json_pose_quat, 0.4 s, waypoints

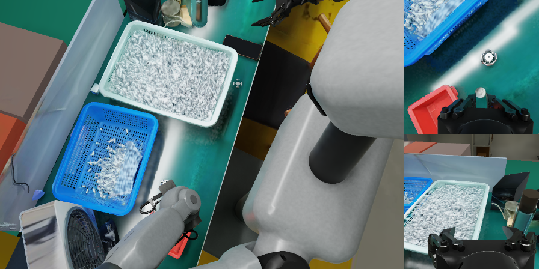R 300 -452 298, 75 31 -58, 38 -93 -1, 89. L 275 173 58, 22 -2 -98, -50 -86 -9, 20. Camera 149 207 1109, 14 -27 -95, -89 -45 0
{"right": {"position": [0.300, -0.452, 0.298], "rotation": [0.092, -0.872, -0.170, -0.450], "gripper": 0.089}, "left": {"position": [0.275, 0.173, 0.058], "rotation": [0.019, -0.959, 0.261, -0.108], "gripper": 0.020}}

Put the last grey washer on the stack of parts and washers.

{"left": {"position": [0.327, 0.125, 0.046], "rotation": [0.006, -0.996, 0.088, -0.034], "gripper": 0.008}}
